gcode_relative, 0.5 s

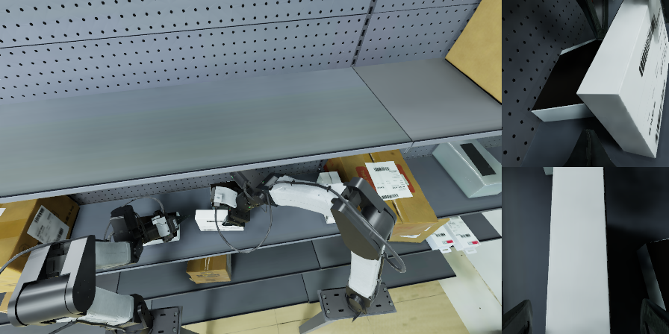R 280 56 93, 6 64 -77, 99 -10 0, 68. L 286 191 91, 46 -85 -24, -82 -31 -48, 0. Camera -96 -7 807, 62 -4 -78, -10 -99 -2

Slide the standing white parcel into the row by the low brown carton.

T1 G91 G1 X0.0 Y0.2 Z-0.2 A0.0 B0.0 C0.0 S64.3
